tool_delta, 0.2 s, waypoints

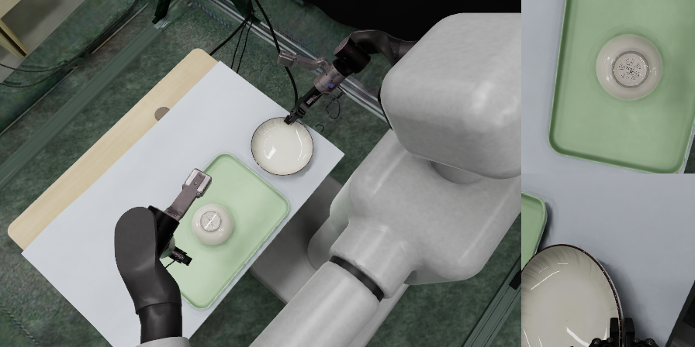R 85 1073 503, -60 71 -36, 20 57 80, 5. L -201 905 105, -9 100 3, 88 9 -47, 70. Camera 1100, 0 95 30, 100 0 0

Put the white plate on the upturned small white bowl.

R508489486501501501495 L500500501500500500501
